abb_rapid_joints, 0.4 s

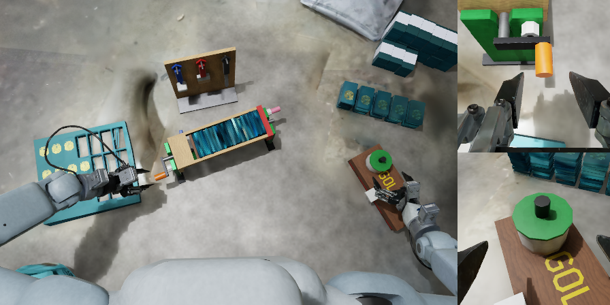R joints -86 18 -11 71 75 34 -13, 316 -551 132, 80 12 -58, 14 -99 -1, 101. L joints 4 -16 87 -94 -41 -10 20, 321 243 160, 21 -61 -76, -95 -32 -1, 44. Camera 126 -12 1329, 23 -1 -97, -3 -100 0
T_ROB_R: MoveAbsJ [-86.5,17.8,-10.9,70.9,75.3,34.3,-12.7], vmax, fine, tool0;
T_ROB_R: g_MoveTo 100.7;
T_ROB_L: MoveAbsJ [3.8,-16.5,86.8,-93.8,-40.8,-10.4,19.8], vmax, fine, tool0;
T_ROB_L: g_MoveTo 44.1;

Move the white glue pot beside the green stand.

T_ROB_R: MoveAbsJ [-77.6,26.0,-11.3,62.1,70.2,29.6,-15.2], vmax, fine, tool0;
T_ROB_R: g_MoveTo 101.4;
T_ROB_L: g_MoveTo 44.7;
